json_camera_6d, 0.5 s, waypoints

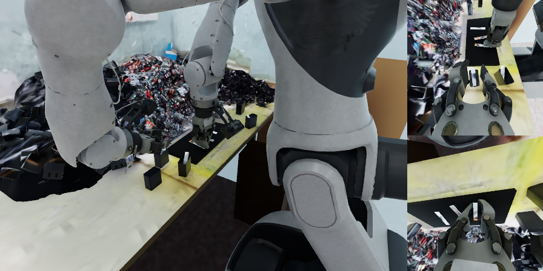R 1 32 838, 1 86 51, -66 39 -65, 9. L -120 18 752, 51 -1 86, 83 27 -48, 23. Camera 472, 0 -86 -51
{"right": {"position": [0.001, 0.032, 0.838], "rotation": [0.755, 0.326, -0.569, -0.656, 0.389, -0.647], "gripper": 0.009}, "left": {"position": [-0.120, 0.018, 0.752], "rotation": [0.230, -0.962, -0.150, 0.832, 0.274, -0.483], "gripper": 0.023}}

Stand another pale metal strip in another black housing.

{"right": {"position": [0.000, -0.006, 0.816], "rotation": [0.754, 0.327, -0.570, -0.657, 0.386, -0.647], "gripper": 0.000}, "left": {"position": [-0.122, -0.023, 0.729], "rotation": [0.233, -0.960, -0.152, 0.833, 0.278, -0.479], "gripper": 0.024}}
